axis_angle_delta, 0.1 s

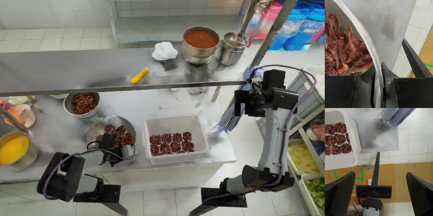R 277 -339 451, 51 1 -86, 0 -100 -2, 87. L 185 224 88, 27 -42 -86, -93 -34 -13, 6. Camera -162 16 1117, 56 -1 -83, 2 -100 3

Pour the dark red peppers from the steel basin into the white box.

right position: 0.0 0.0 0.0
left position: 1.7 -0.3 6.0; rotation: -0.22 -0.98 -0.05 8.1; gripper: 0.0
